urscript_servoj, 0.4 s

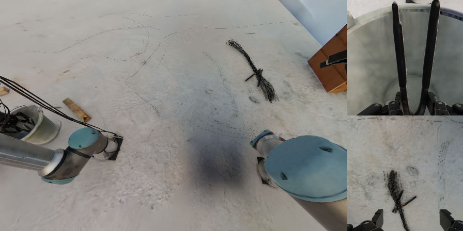R joints 46 -126 110 -94 -69 -42, 377 -558 421, 48 3 -87, -4 100 2, 88. L joints 164 -71 99 -92 -99 -17, 37 977 108, 3 -45 -89, -100 -6 0, 43. Camera -118 20 747, 49 10 -87, 14 -99 -3
servoj([0.7969, -2.2035, 1.9182, -1.6400, -1.2064, -0.7339]) # right
rq_move(0) # right
servoj([2.8597, -1.2447, 1.7199, -1.5985, -1.7245, -0.2991]) # left
rq_move(130) # left

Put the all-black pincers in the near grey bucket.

servoj([2.8596, -1.2328, 1.7330, -1.6229, -1.7244, -0.2992]) # left
rq_move(62) # left
